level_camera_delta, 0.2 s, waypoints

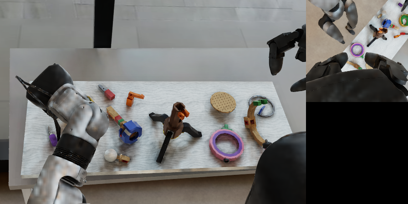R 300 485 463, -39 89 -25, -73 -12 68, 32, tips -21 78 124, -19 118 116, -53 60 56. L -68 658 515, 37 88 31, -57 -5 82, 88, tips 9 31 127, 10 135 132, 42 40 58. Camera 780, 11 78 62, 99 -14 0

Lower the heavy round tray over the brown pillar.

R500500500500500500506t500500500i500500500 L492509505499493494505t500501500i500499500
